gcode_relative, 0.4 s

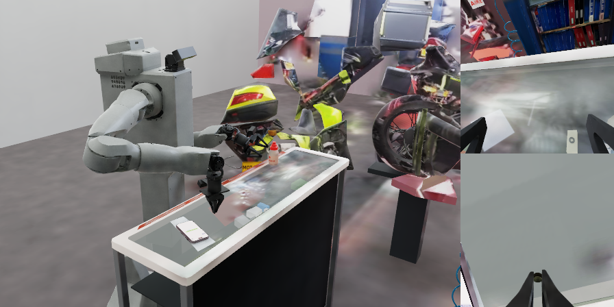R 401 -286 54, 0 -1 -100, 60 80 -1, 8. L 450 247 138, 93 1 -36, -11 -95 -30, 89. Camera 973 -1649 837, -33 88 -34, 94 35 0

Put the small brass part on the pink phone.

T1 G91 G1 X-24.2 Y-74.9 Z1.9 A0.0 B0.0 C0.0 S0.0
